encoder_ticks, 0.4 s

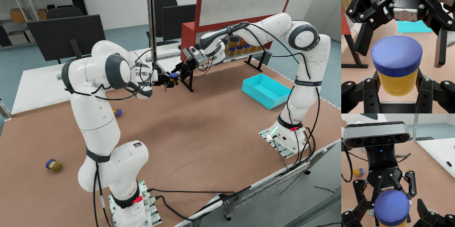R joints 23 15 24 -110 80 157 -102, 496 52 333, 16 84 -51, 98 -20 -3, 88. L joints 10 17 -44 -121 -90 138 129, 494 40 293, 3 -93 -37, -100 -4 0, 53. Camera -399 491 950, 66 -31 -69, -42 -91 1
2310,2223,2325,798,2956,3835,885,88,2161,2241,1551,676,1030,3621,3519,53

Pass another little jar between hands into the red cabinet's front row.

2317,2226,2326,802,2956,3854,888,84,2161,2240,1552,676,1030,3619,3519,12
